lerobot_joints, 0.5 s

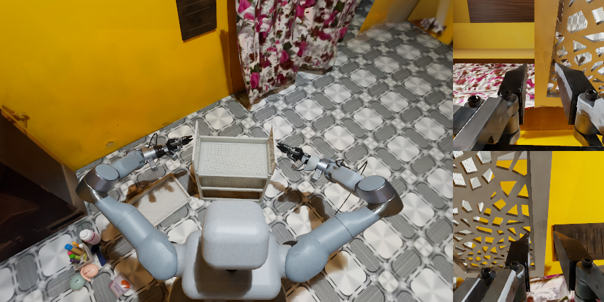R joints 61 36 -144 85 -16 33 66, 558 -251 551, 53 85 -1, 0 2 100, 24. L joints -50 -42 135 -76 14 -37 -67, 598 201 551, 46 -89 2, 0 -2 -100, 24. Camera -104 22 1591, 52 -1 -86, 1 -100 1
{"right_j1.pos": 60.7, "right_j2.pos": 36.4, "right_j3.pos": -144.3, "right_j4.pos": 84.9, "right_j5.pos": -16.2, "right_j6.pos": 32.7, "right_j7.pos": 66.2, "right_grip.pos": 23, "left_j1.pos": -50.4, "left_j2.pos": -41.8, "left_j3.pos": 134.6, "left_j4.pos": -76.5, "left_j5.pos": 13.9, "left_j6.pos": -36.6, "left_j7.pos": -66.8, "left_grip.pos": 24}

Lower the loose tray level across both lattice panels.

{"right_j1.pos": 60.6, "right_j2.pos": 35.6, "right_j3.pos": -144.8, "right_j4.pos": 83.6, "right_j5.pos": -17.3, "right_j6.pos": 33.8, "right_j7.pos": 67.2, "right_grip.pos": 24, "left_j1.pos": -50.1, "left_j2.pos": -41.1, "left_j3.pos": 134.9, "left_j4.pos": -75.1, "left_j5.pos": 14.9, "left_j6.pos": -37.6, "left_j7.pos": -67.7, "left_grip.pos": 24}
